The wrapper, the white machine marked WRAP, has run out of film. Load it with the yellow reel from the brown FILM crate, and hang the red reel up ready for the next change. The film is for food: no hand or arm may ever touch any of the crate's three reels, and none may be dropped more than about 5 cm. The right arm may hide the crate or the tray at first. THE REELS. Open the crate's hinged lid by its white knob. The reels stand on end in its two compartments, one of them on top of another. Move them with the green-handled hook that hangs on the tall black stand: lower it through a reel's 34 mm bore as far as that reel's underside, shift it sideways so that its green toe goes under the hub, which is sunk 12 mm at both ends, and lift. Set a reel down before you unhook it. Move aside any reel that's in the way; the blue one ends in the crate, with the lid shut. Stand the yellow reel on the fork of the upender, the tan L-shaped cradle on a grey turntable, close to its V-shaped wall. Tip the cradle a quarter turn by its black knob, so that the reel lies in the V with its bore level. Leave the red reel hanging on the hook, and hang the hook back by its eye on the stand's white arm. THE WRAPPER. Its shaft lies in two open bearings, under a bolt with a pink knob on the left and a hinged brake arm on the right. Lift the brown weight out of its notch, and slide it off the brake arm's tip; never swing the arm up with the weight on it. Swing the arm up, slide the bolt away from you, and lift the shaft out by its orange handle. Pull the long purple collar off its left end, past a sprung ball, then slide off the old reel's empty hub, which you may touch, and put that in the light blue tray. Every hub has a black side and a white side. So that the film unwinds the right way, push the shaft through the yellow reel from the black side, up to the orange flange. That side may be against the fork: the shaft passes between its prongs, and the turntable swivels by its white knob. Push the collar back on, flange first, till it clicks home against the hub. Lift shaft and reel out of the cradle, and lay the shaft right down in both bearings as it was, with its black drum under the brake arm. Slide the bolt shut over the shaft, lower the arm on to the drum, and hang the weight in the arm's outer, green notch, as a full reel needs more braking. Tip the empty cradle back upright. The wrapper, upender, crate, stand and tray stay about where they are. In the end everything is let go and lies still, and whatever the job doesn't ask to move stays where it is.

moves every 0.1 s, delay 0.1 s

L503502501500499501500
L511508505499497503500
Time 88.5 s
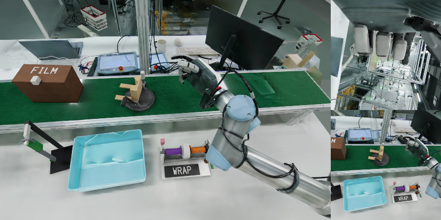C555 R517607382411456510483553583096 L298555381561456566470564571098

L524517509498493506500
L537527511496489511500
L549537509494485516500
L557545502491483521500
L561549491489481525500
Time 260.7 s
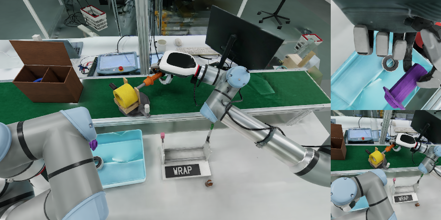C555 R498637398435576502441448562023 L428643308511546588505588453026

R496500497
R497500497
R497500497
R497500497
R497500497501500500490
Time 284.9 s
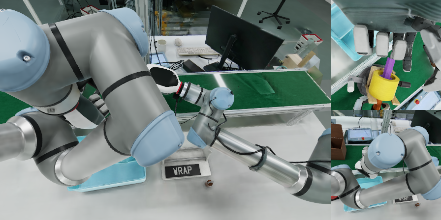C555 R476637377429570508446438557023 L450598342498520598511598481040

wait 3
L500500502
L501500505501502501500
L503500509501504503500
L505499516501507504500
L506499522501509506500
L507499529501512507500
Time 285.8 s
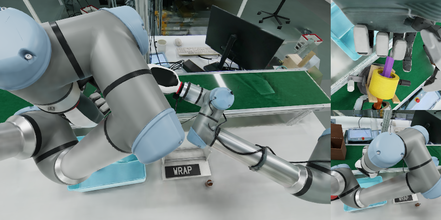C555 R476637377429570508446438557023 L450598344500519598509598481040

L507499535501515509500
L507499541501517511500
L505499546501519513500
L503499550501521514500
L500499554501523516500
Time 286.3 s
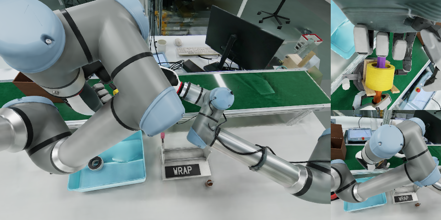C555 R476637377429570508446438557023 L453597354514519597496598482040

L495500557500524517500
L490500560500525519500
L484500561499525521500
L477500562499526522500
L469500562498526524500
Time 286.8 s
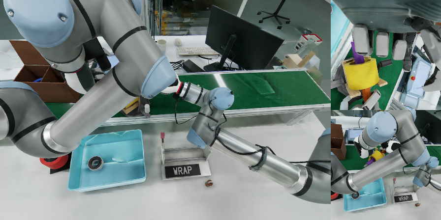C555 R476637377429570508446438557023 L452596371534523591475596486040

L462500562497526525500
L454500561496526526500
L446500559495525526500
L438499556495524527500
L431498553494523527500
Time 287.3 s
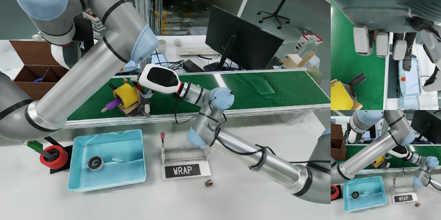C555 R476637377429570508446438557023 L441596389550536578448585494040

L425497549494522527500
L419496545493521527500
L415494541492520526500
L413493537492518526500
L412492532492517525500
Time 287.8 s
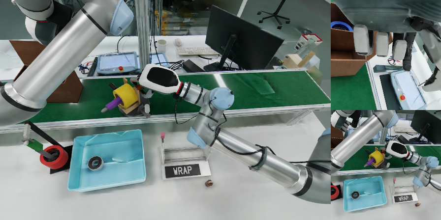C555 R476637377429570508446438557023 L420595404554556563426568503040

L413491528492515524500
L415490524492514522500
L419490519492512520500
L425490516492510518500
L432491512493509516500
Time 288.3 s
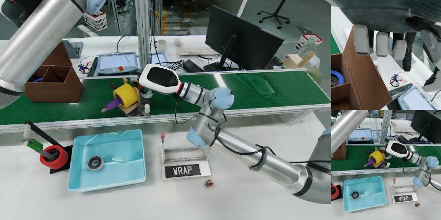C555 R476637377429570508446438557023 L395592412548573550414549512040

L442492509494507514500
L453493507495506511500
L465495504497504508500
L476497503498502505500
L485499501499501503500
